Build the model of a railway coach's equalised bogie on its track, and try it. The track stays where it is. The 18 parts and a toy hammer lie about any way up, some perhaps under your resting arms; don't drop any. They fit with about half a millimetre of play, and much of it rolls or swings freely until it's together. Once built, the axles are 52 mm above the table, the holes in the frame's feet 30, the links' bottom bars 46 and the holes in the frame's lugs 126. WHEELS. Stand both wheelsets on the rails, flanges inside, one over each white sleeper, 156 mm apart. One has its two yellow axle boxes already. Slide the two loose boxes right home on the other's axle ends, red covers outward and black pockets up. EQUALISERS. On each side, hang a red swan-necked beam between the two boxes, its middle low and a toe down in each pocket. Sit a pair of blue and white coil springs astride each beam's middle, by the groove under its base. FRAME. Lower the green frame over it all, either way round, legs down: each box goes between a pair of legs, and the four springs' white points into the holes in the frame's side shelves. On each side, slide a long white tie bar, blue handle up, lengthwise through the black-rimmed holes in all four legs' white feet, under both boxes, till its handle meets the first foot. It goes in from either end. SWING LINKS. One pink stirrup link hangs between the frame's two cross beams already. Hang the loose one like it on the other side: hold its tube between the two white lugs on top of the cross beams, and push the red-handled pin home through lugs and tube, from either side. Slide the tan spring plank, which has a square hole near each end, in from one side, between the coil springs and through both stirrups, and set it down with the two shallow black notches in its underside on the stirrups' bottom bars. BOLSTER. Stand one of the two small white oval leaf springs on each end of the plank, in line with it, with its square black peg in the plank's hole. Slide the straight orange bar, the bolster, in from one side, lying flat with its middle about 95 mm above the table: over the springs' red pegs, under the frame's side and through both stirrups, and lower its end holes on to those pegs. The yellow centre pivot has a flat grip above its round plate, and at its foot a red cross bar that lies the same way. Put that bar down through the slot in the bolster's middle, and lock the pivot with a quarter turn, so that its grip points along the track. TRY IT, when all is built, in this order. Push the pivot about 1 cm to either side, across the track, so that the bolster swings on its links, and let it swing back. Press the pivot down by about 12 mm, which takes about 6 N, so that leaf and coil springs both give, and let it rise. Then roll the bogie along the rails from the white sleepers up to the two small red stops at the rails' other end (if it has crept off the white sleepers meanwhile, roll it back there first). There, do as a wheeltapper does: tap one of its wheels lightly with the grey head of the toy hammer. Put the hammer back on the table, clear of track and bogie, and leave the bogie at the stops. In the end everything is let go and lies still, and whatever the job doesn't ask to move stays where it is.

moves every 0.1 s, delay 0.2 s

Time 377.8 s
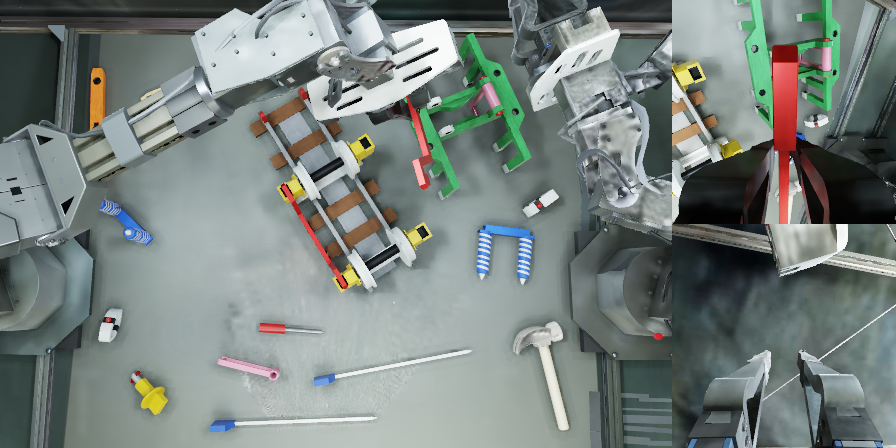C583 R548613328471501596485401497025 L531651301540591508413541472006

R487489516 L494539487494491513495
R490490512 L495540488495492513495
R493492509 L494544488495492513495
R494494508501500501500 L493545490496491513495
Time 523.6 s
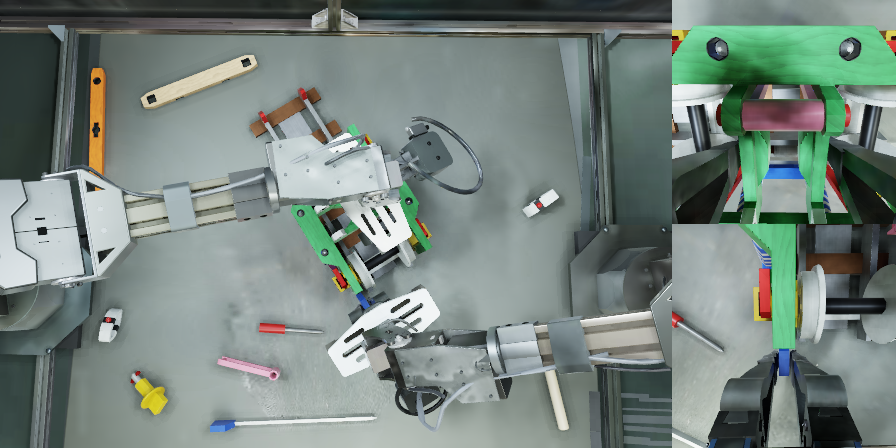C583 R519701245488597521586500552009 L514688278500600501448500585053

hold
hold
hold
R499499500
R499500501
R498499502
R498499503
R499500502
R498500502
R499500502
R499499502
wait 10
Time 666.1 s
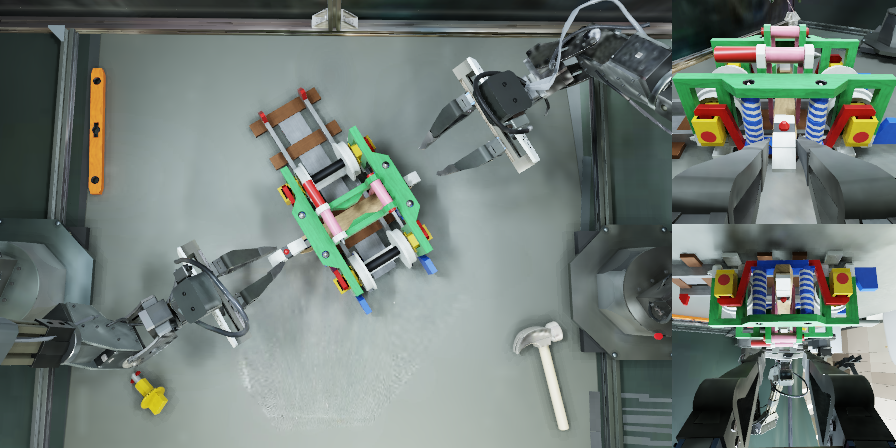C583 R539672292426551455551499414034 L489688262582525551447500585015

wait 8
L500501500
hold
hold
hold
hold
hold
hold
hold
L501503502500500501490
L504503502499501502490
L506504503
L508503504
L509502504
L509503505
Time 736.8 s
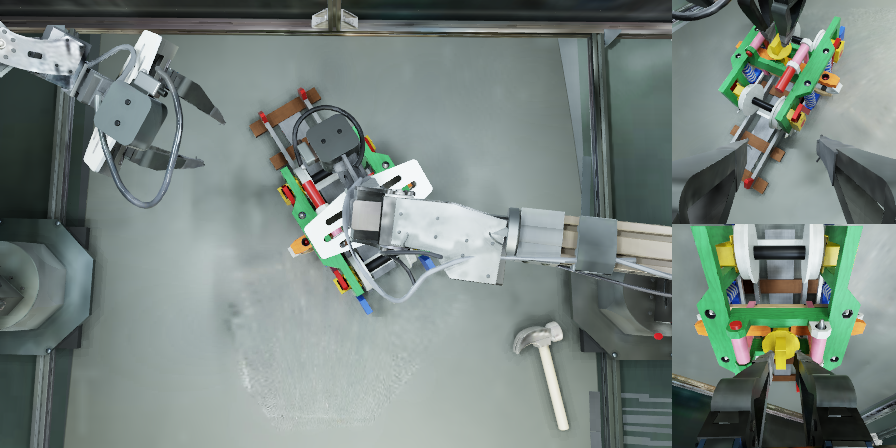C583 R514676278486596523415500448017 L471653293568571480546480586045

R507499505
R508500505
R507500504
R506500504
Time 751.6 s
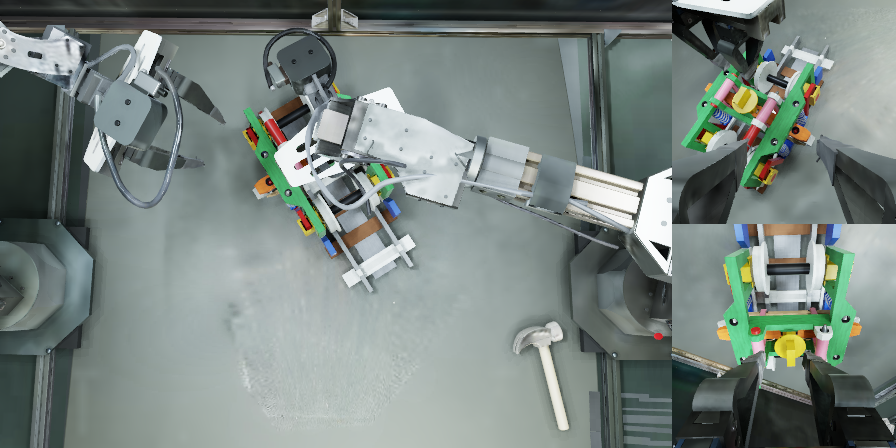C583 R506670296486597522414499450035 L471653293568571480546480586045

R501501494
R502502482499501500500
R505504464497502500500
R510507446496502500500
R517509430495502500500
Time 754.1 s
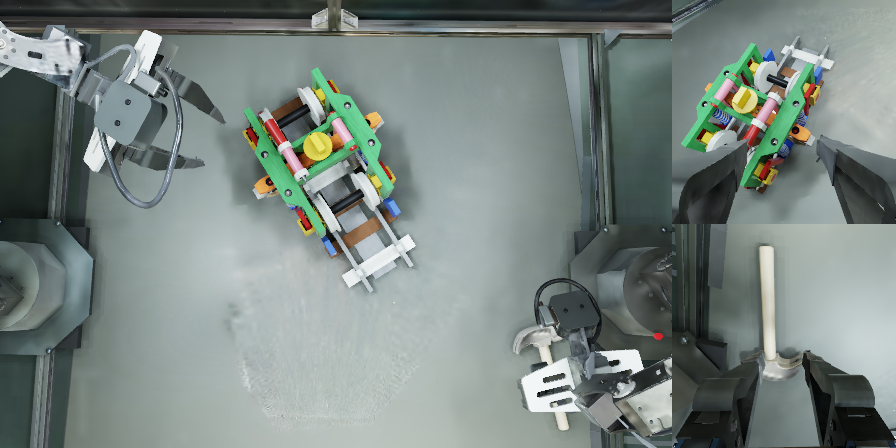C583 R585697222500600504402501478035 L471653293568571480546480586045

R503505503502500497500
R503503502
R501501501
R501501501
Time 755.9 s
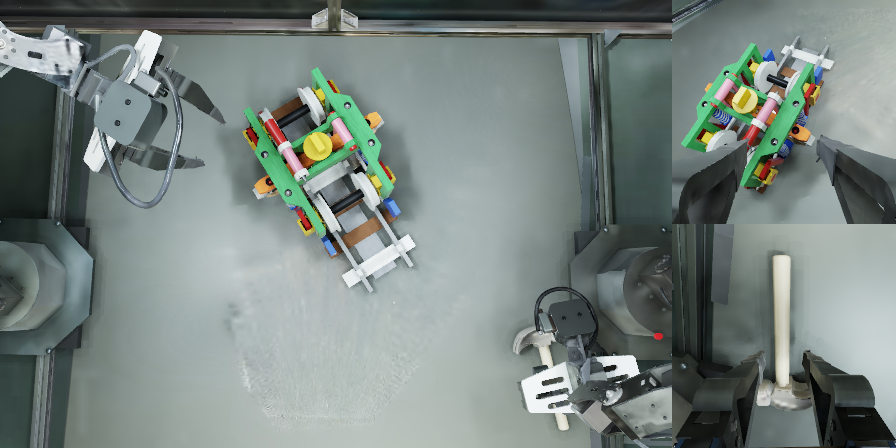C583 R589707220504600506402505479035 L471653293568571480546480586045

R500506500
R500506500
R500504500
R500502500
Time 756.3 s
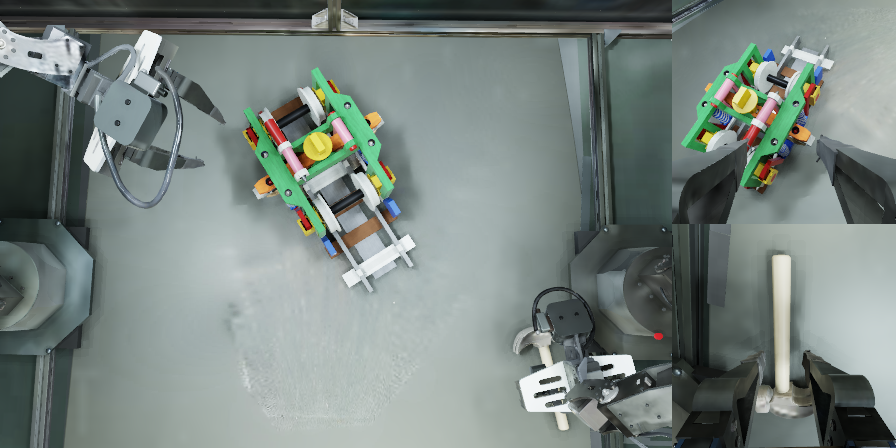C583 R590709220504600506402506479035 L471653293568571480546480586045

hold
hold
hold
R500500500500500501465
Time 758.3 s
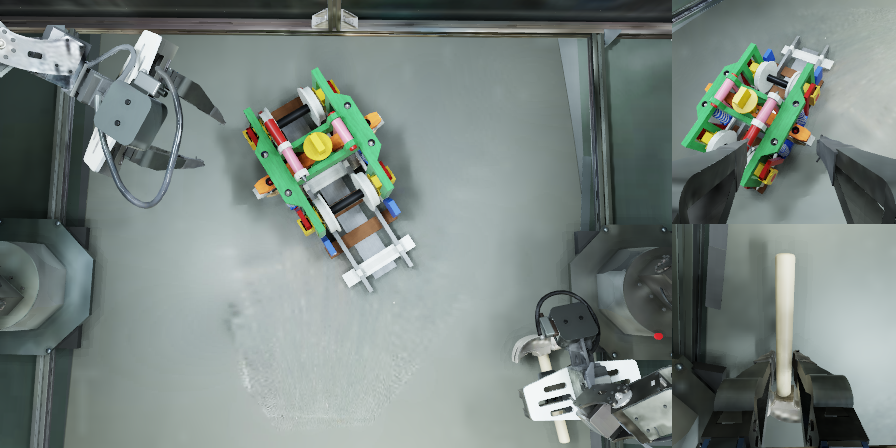C583 R585700216495600500403496477014 L471653293568571480546480586045

R473483496491494520490
R476487502492494520490
R475487505493495521490
R474487508494495522490
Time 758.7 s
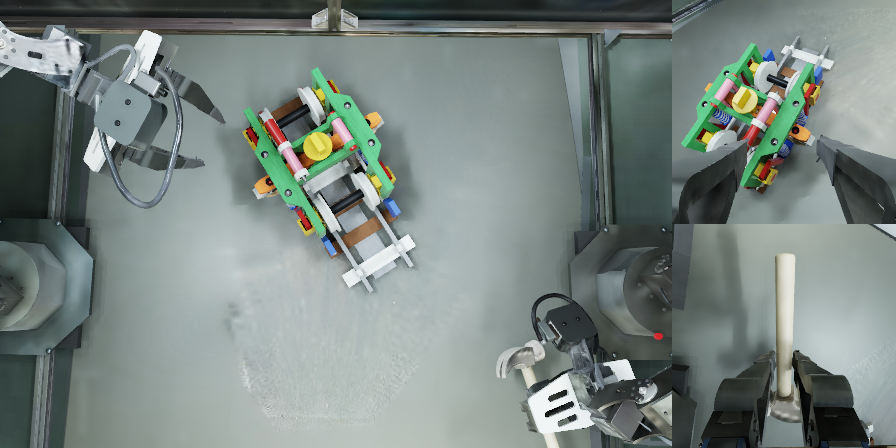C583 R577694214473596488408471473014 L471653293568571480546480586045

R473488509495495522490
R472487511496495523490
R471487512497495523490
R470485514499495523490
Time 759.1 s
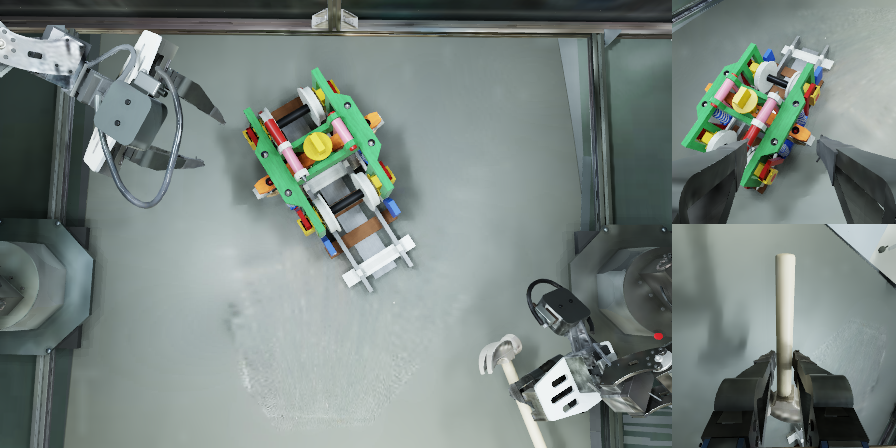C583 R567689218447582479423443471014 L471653293568571480546480586045

R469485516500496523490
R467485519501496523490
R466487522503496522490
R477491514502497515490
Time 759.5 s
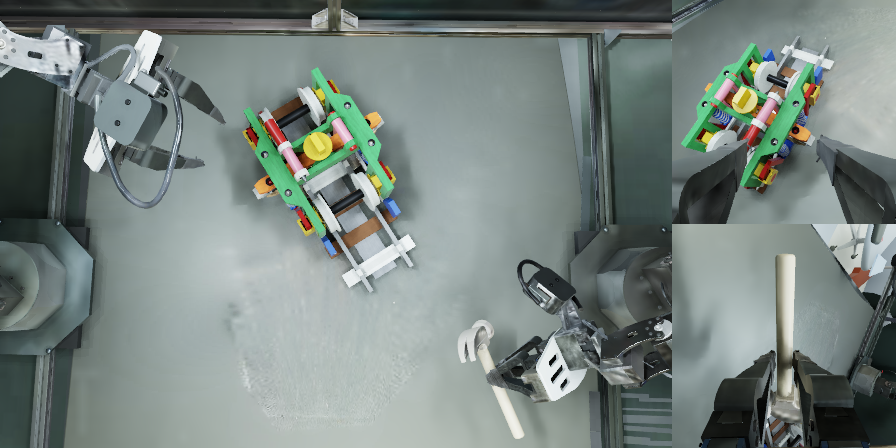C583 R558685223430567476440426469014 L471653293568571480546480586045

R477491514503497513490
R474488515503496514490
R471486520501498515490
R469485522501496515490
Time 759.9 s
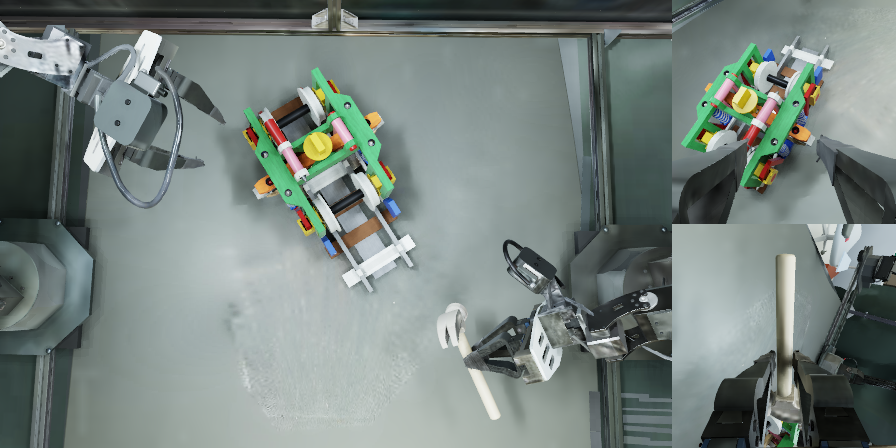C583 R549681229420554475456418464014 L471653293568571480546480586045

R469485523501494515490
R465482525501494516490
R475484517501495512490
R476485518499494512490
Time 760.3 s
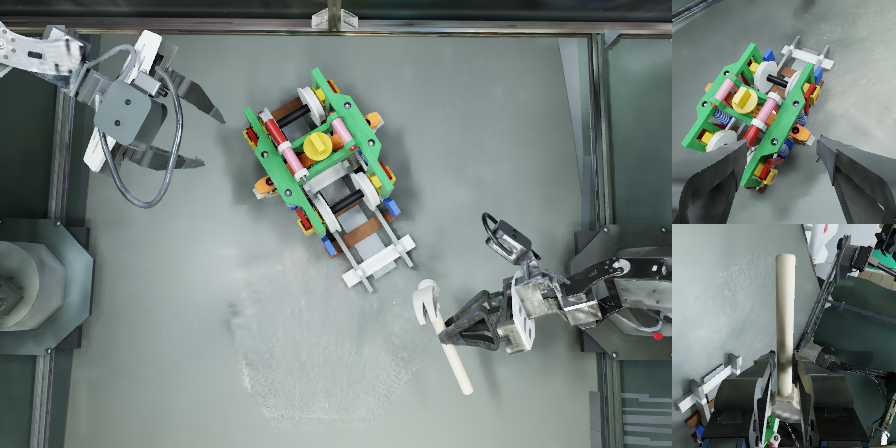C583 R540678238414541471471412462014 L471653293568571480546480586045

R472485522499491514490
R472485527498493514490
R473485529497491515490
R474487530496488516490
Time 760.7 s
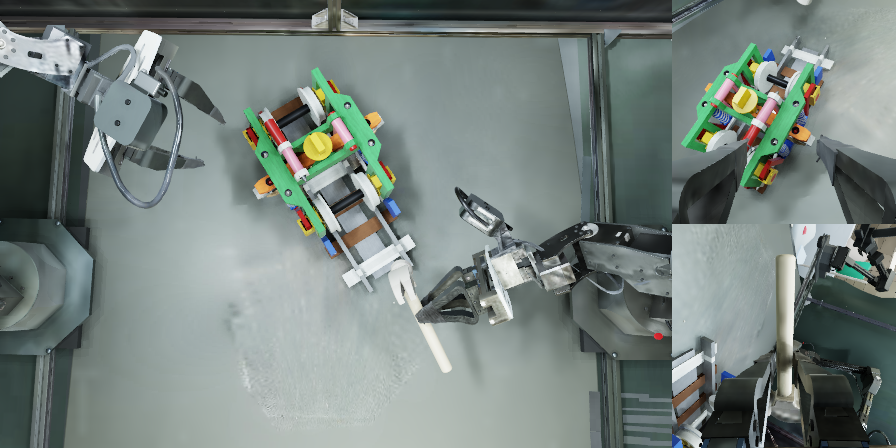C583 R532676245412530464485409462014 L471653293568571480546480586045

R480489525497491513490
R485491528496491513490
R486494532495489514490
R492499537494493513490
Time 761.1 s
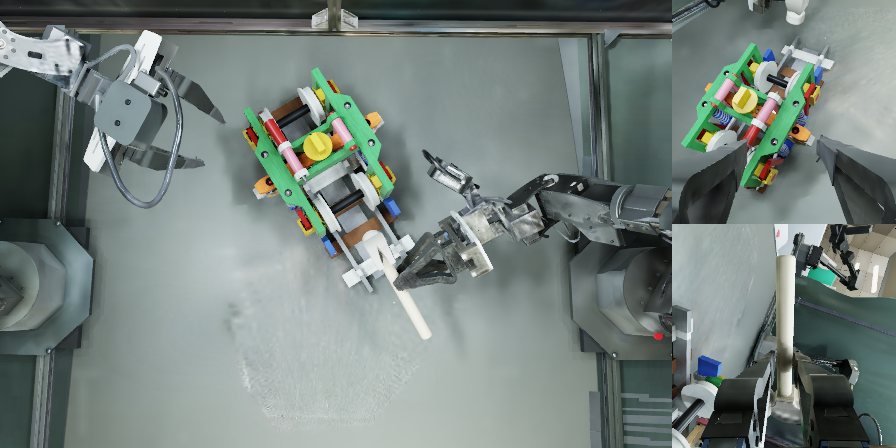C583 R525674254415514449504405468014 L471653293568571480546480586045

R498503535495497509490
R501503528496499507490
R501500519498500505490
R502502514499501504490
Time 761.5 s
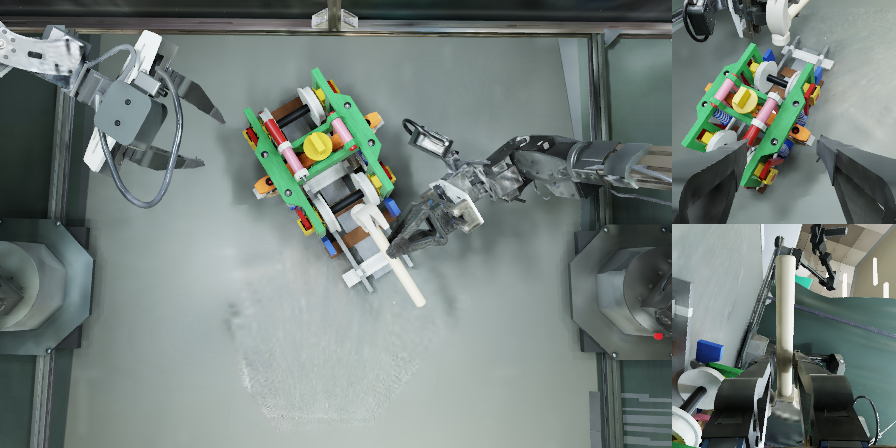C583 R525677265416503445512404476014 L471653293568571480546480586045

R502503511499501503490
R502503510499501502490
R502502510
R502501509500502502490
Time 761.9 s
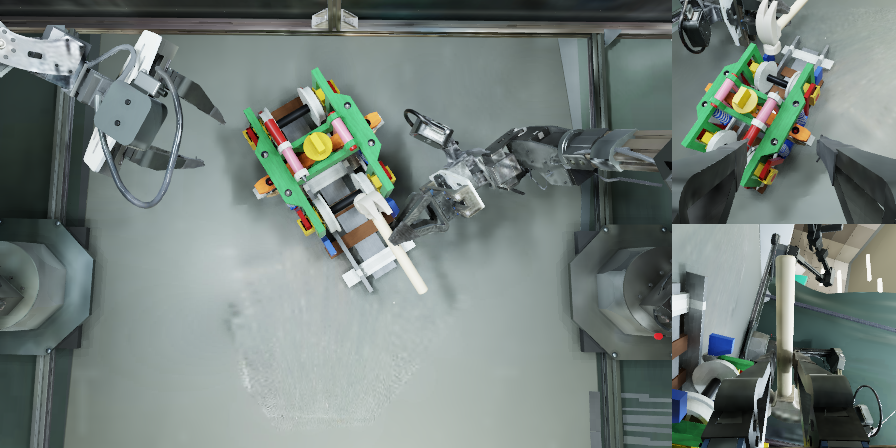C583 R526680267416502446512403479014 L471653293568571480546480586045

R501499508501502502490
R499498505
R499499505501501503490
R499501506501501503490
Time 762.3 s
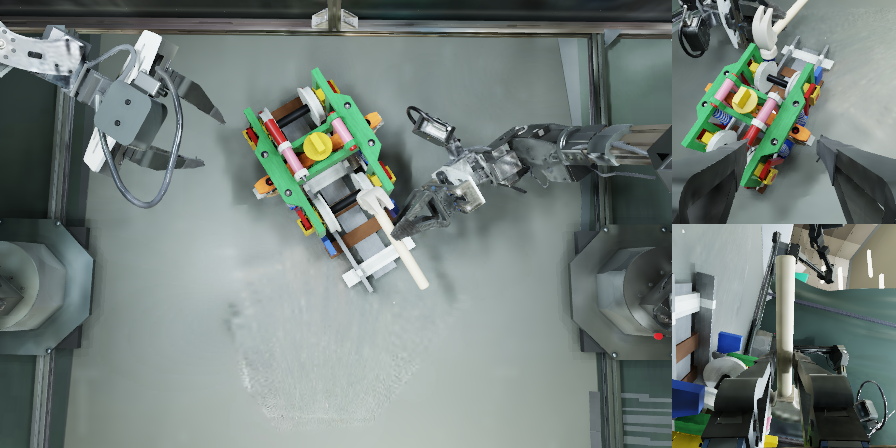C583 R526681268416502446511403480014 L471653293568571480546480586045

R498500506501501503490
R498498507502501503490
R498495506502501503490
R498494505502501503490
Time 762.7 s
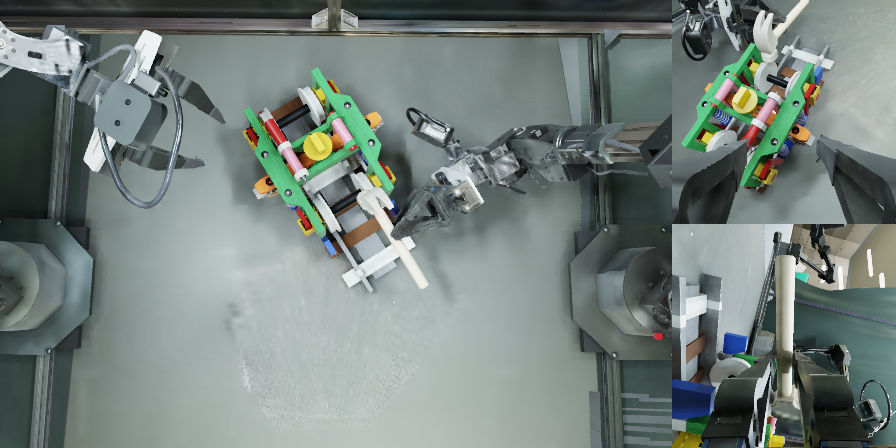C583 R526683269416501446511403481014 L471653293568571480546480586045

R499495504502501503490
R498495505502501503490
R499494505502501503490
R499495504
R499496503
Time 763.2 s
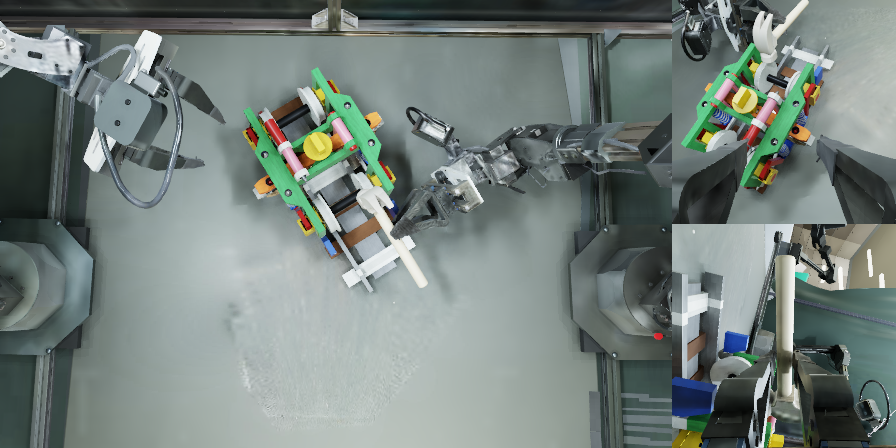C583 R526683269415501447512403480014 L471653293568571480546480586045

R499496501
R500497501
R500498501
R500498500
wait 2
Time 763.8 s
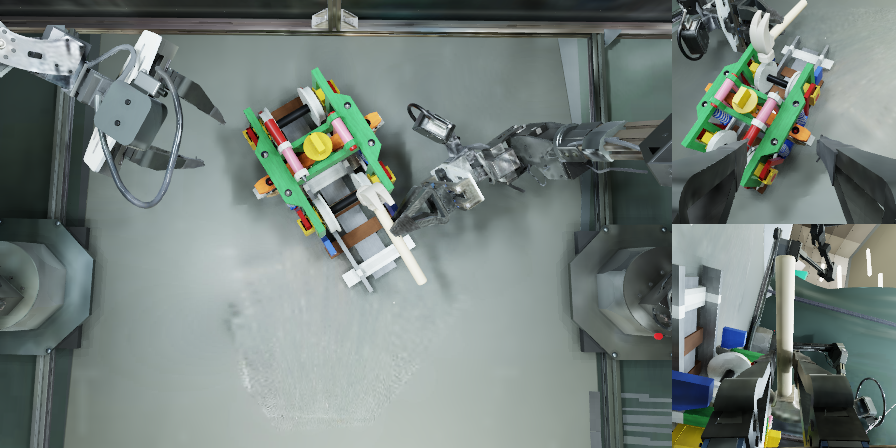C583 R526682270415500447513403479014 L471653293568571480546480586045

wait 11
R500503500500501498490
R501505500501501498490
R501506500502502497490
R502507499501502497490
R501508500
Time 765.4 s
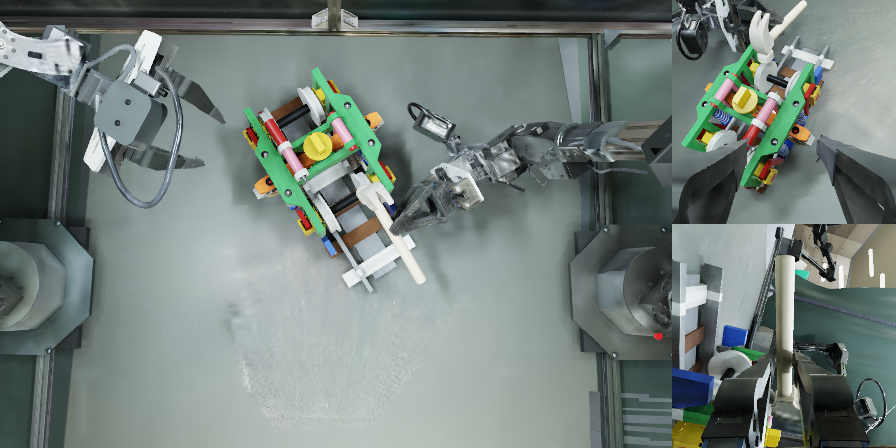C583 R526683271414503448511404476014 L471653293568571480546480586045

R501508499
R501509499
R501511500
R501511500
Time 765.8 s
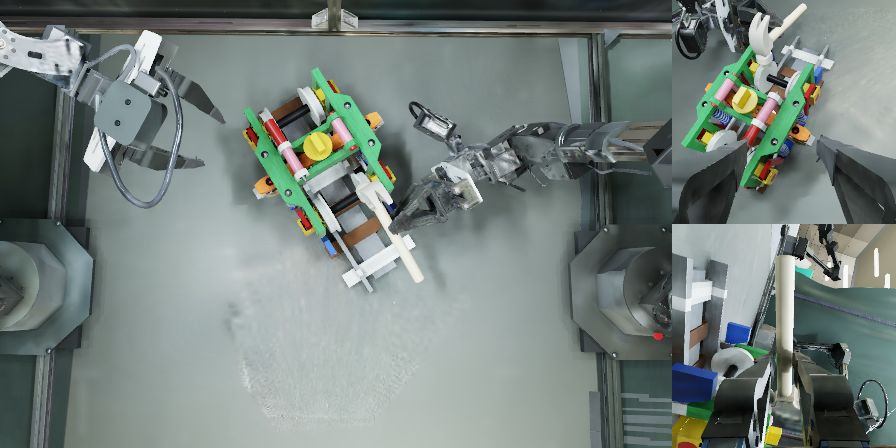C583 R526683271414503449511404475014 L471653293568571480546480586045

R501510500
R500510501
R500510500
R500509500
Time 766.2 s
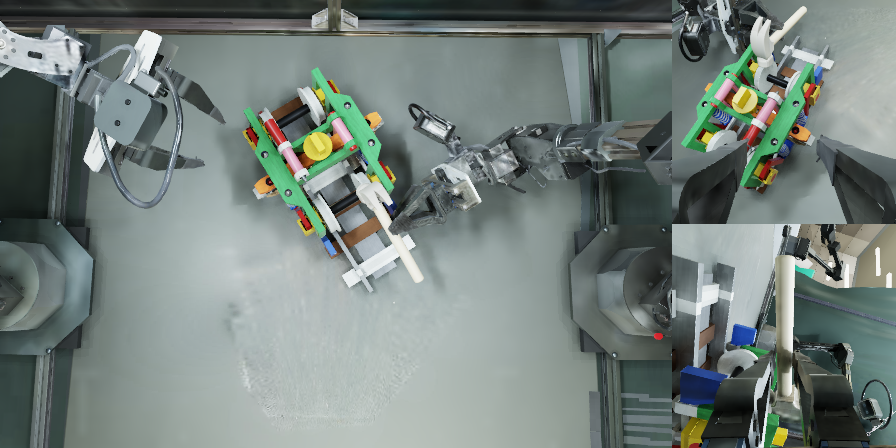C583 R526686271414504449510404475014 L471653293568571480546480586045

R500510500
R499509501
R500500500500500500490
R500500500
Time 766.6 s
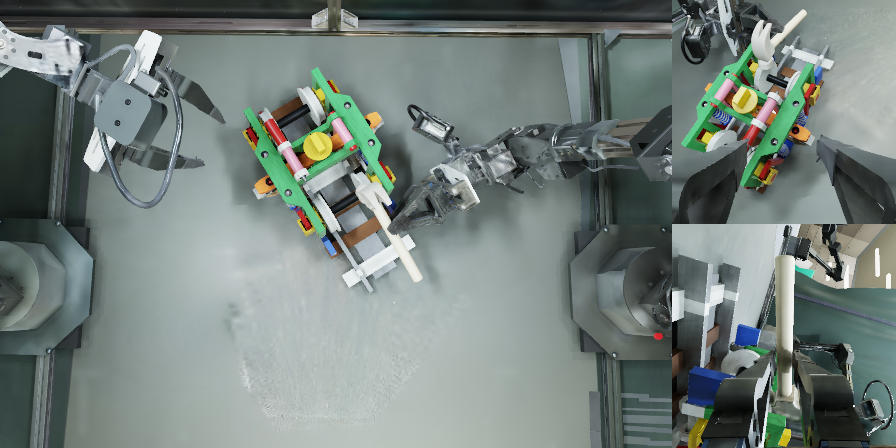C583 R526687271414503449512404475014 L471653293568571480546480586045

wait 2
R501496499
R501492498
R502490497
R503489496
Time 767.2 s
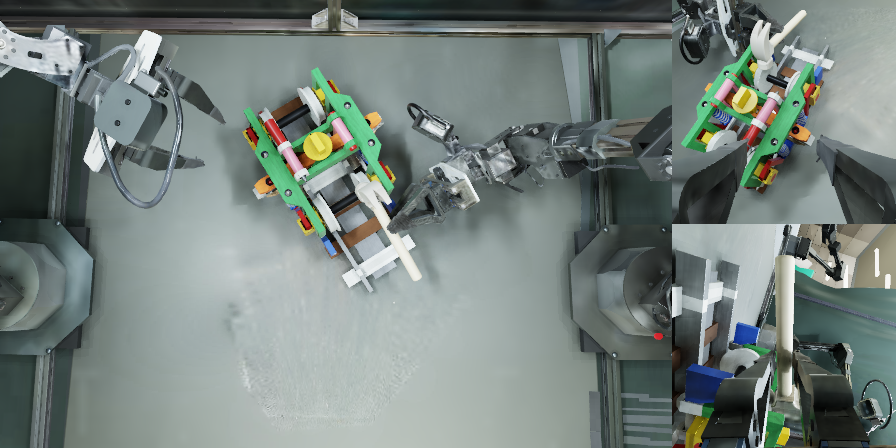C583 R525684272414503449512404474014 L471653293568571480546480586045

R503494496
R503499496
R503502496
R502502496
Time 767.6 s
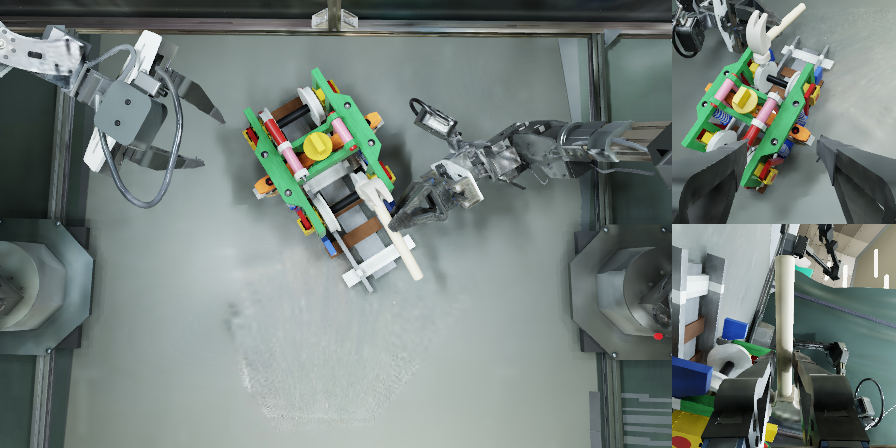C583 R526682271414503449512404474014 L471653293568571480546480586045

R502502496
R502502496
R501502498
hold
hold
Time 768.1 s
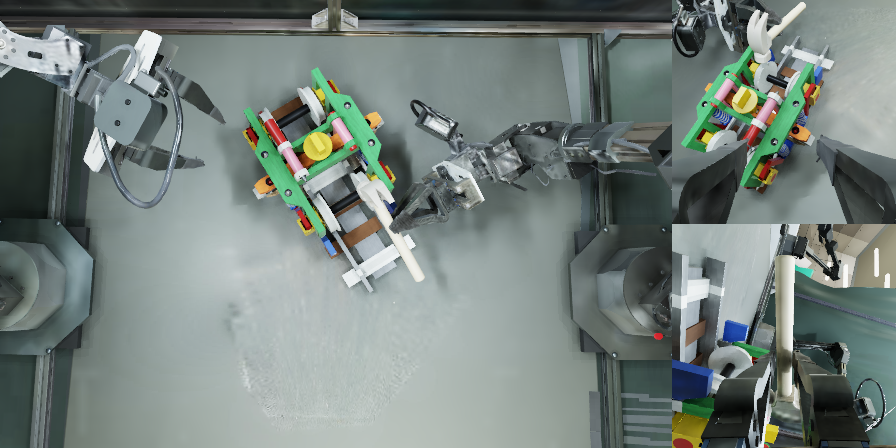C583 R526682271414503449511404474014 L471653293568571480546480586045

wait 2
R502493498502501502490
R504485498505502503490
R505479499510505504490
R506478501514507504490
R508483503517510502490
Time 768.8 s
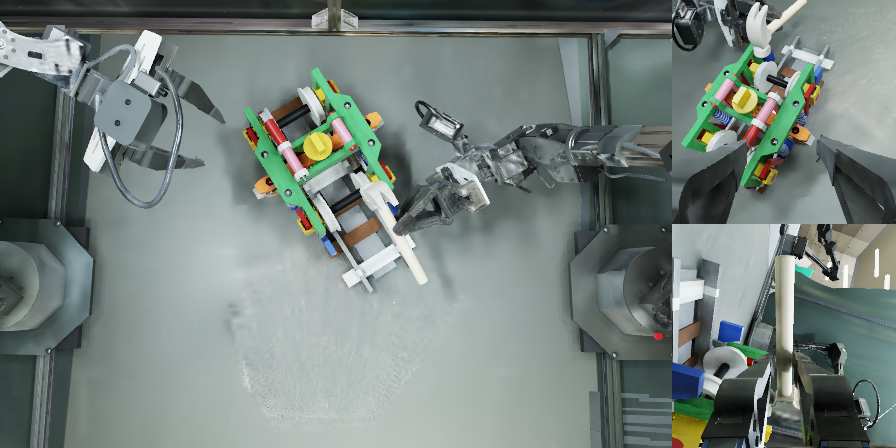C583 R527678270413504451513406470014 L471653293568571480546480586045

R509487504518512500490
R510493504518513499490
R510497504517513498490
R511501504517512497490
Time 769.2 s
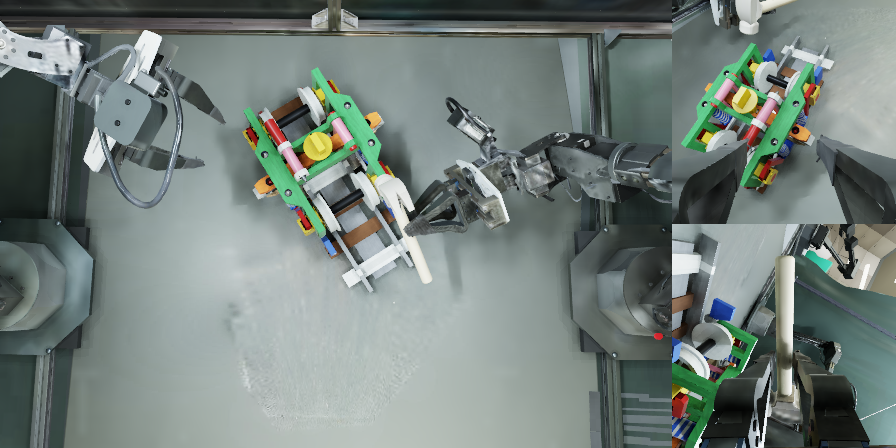C583 R531672271406513467507416446014 L471653293568571480546480586045

R512502504517512496490
R513504505518512495490
R513504506518512495490
R514505506518511494490
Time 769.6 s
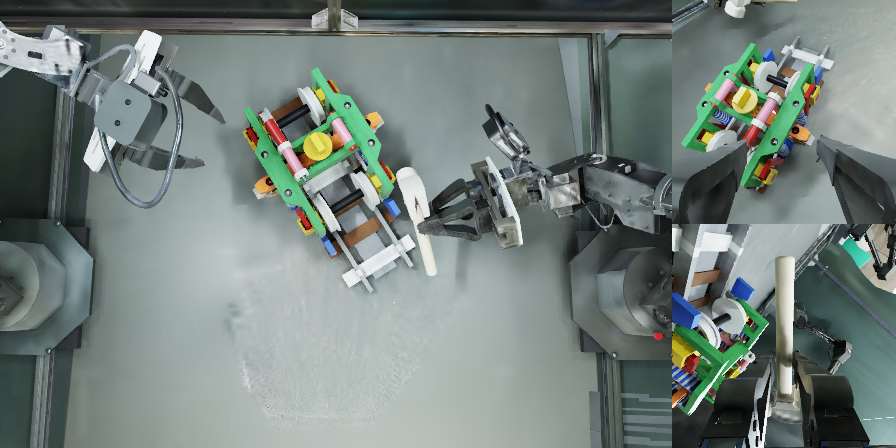C583 R536672272404523485495431428014 L471653293568571480546480586045

R515507506517511493490
R515507506517510492490
R516508507517510491490
R518510508516509490490
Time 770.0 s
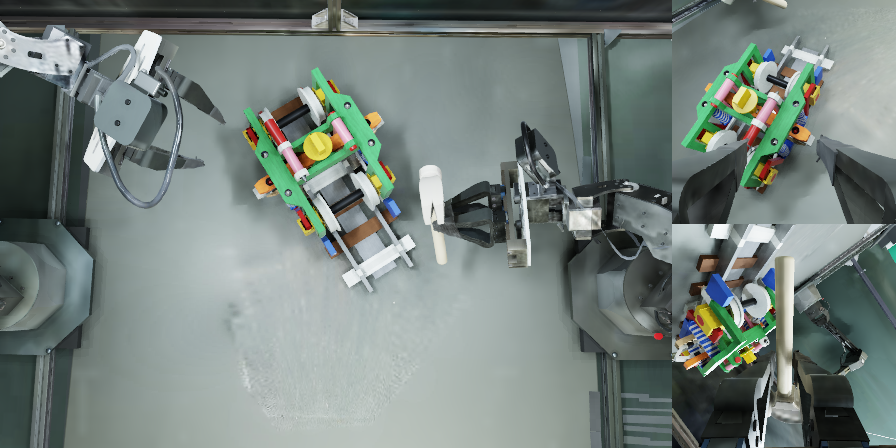C583 R542674274405531504480451415015 L471653293568571480546480586045

R519511508515509488490
R520512508514508486490
R521513507513507485490
R521512509512507483490
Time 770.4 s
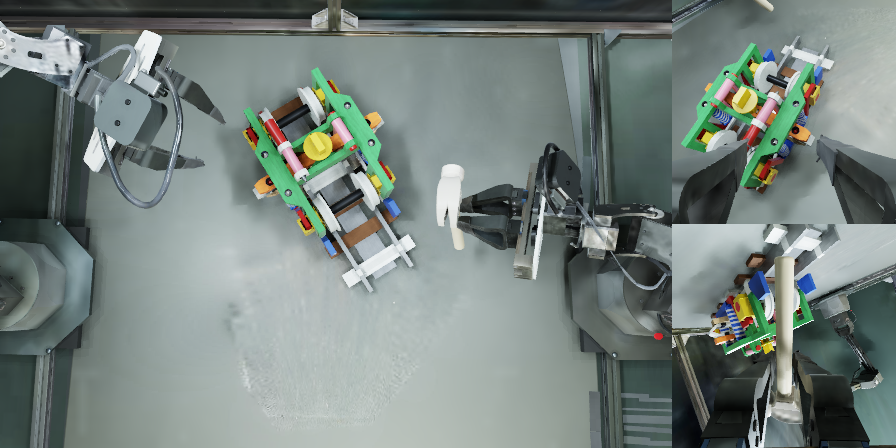C583 R548676276410539520468471410015 L471653293568571480546480586045

R520509510510507482490
R520511508506506481490
R519510509505505480490
R517511508502504478490
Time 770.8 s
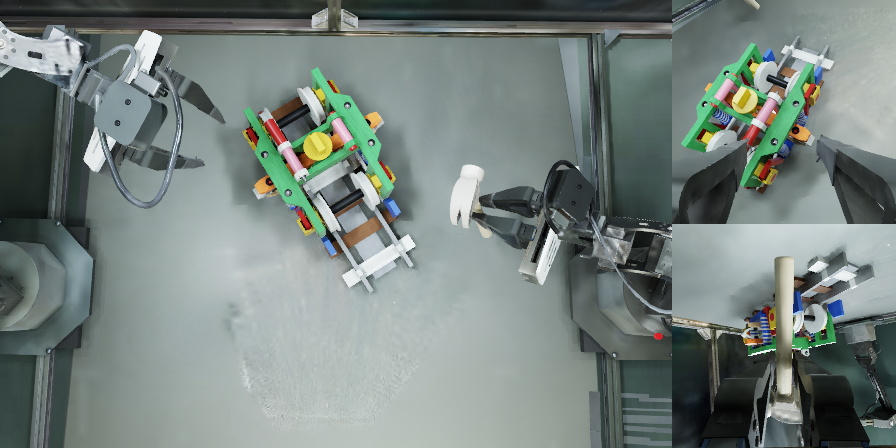C583 R558680279424555534455494411015 L471653293568571480546480586045

R516512507498504477490
R516512507495505478490
R515512507494506478490
R513512506492505479490
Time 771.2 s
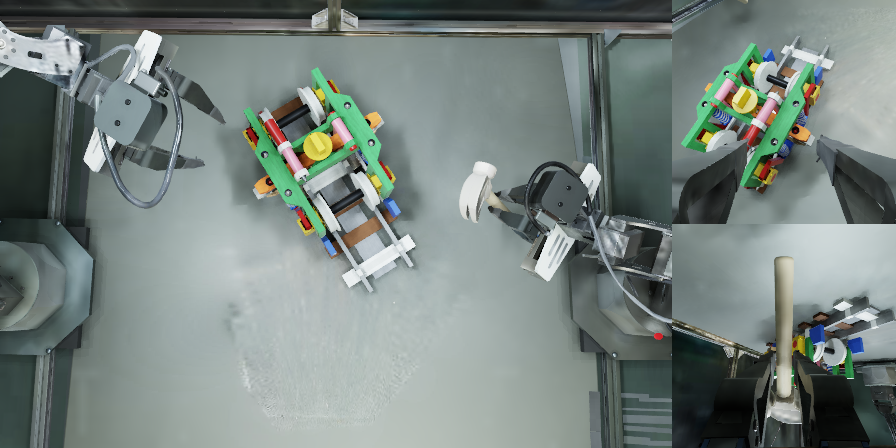C583 R564684281440571537452506412015 L471653293568571480546480586045

R512512506491504479490
R511512506490505479490
R510513505489505479490
R508515504489504480490
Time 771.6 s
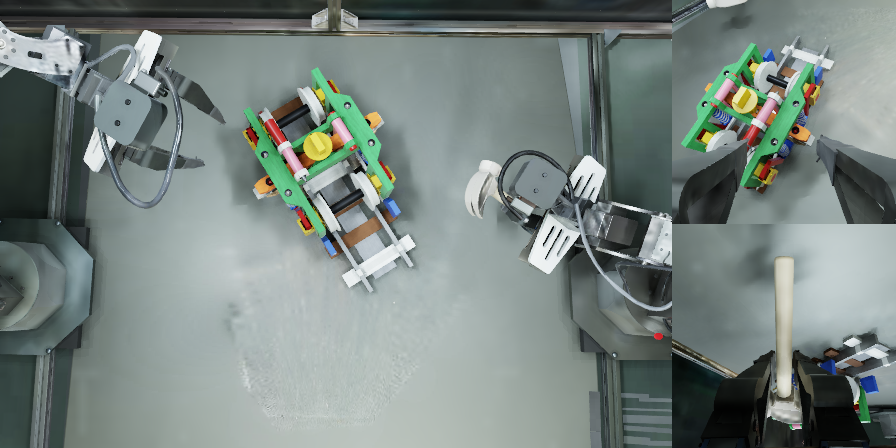C583 R570689283463587532450510414015 L471653293568571480546480586045

R507517505488504481490
R504520504489503482490
R503521504490503485490
R500517503493502489490
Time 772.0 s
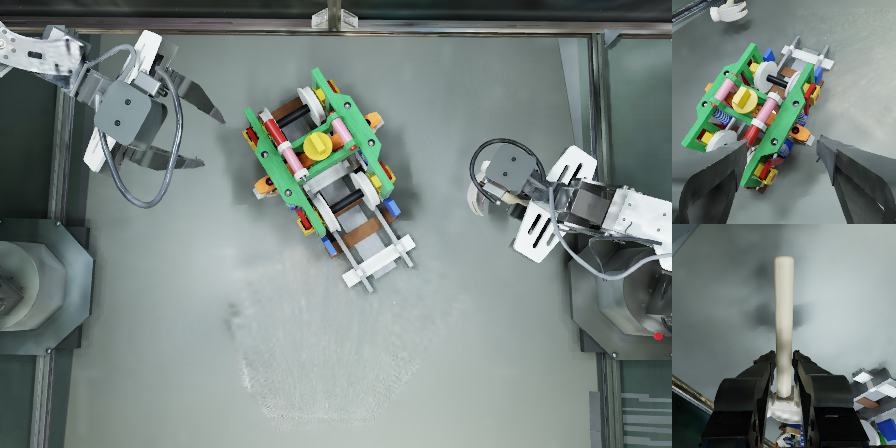C583 R574695283486597520449511415015 L471653293568571480546480586045

R499514504495502493490
R497512504497501495490
R496512504498501496490
R496510504498500497490
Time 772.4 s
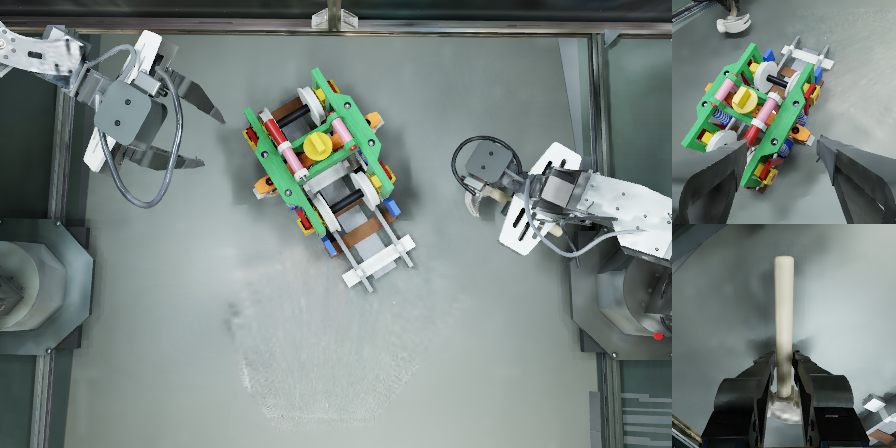C583 R575701283496599514449510415015 L471653293568571480546480586045

R495507504
R497506504499501498490
R497506504
R497507504
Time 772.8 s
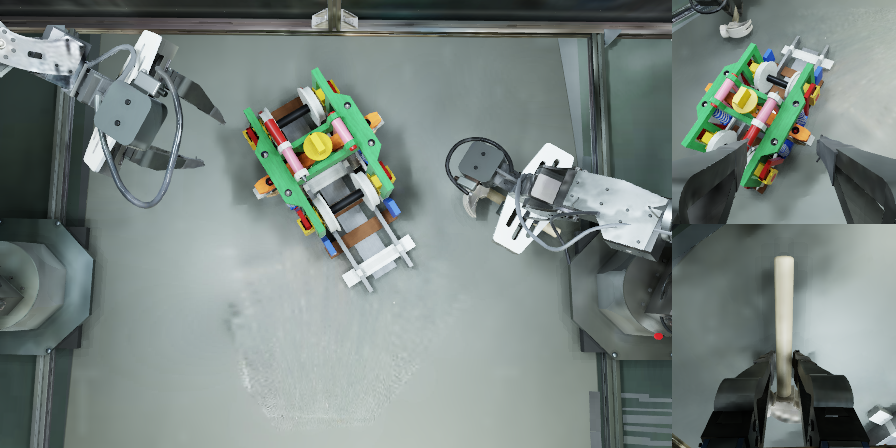C583 R575704283499599512449510414015 L471653293568571480546480586045

R497507504
R497506503
R499504503
R500504503
